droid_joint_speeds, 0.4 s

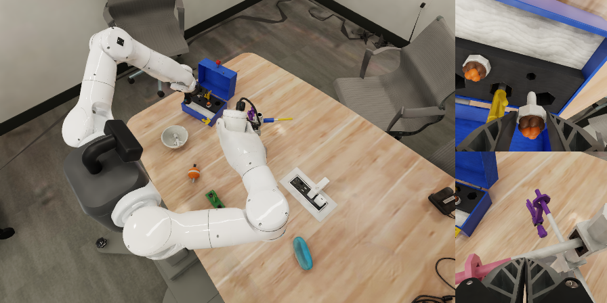R joints 8 -56 -9 -105 121 35 -38, 485 45 256, 49 41 -77, 65 -76 1, 0. L joints -34 -51 80 -91 9 3 -28, 508 409 116, 41 29 -86, -58 81 0, 26. Camera 44 -447 1146, 31 41 -86, 79 -61 0

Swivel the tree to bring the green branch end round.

[-0.01, -0.14, 0.01, 0.16, 0.00, 0.01, 0.02, 1.00, 0.00, 0.00, 0.00, 0.00, 0.00, 0.00, 0.00, 0.76]
